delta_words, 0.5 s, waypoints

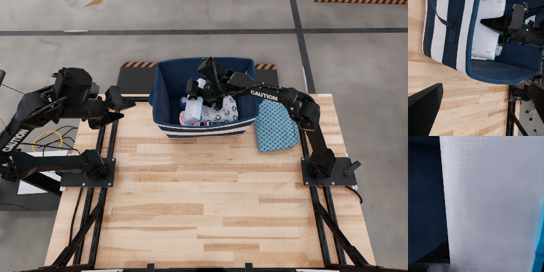R -48 865 568, -68 72 14, 73 69 -5, 36. L -254 675 408, 66 66 37, 68 -73 8, 74. Camera 1024, -1 91 42, 100 1 0

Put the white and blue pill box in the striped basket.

R down 4 tipaway 0 close 10 L right 0 open 1
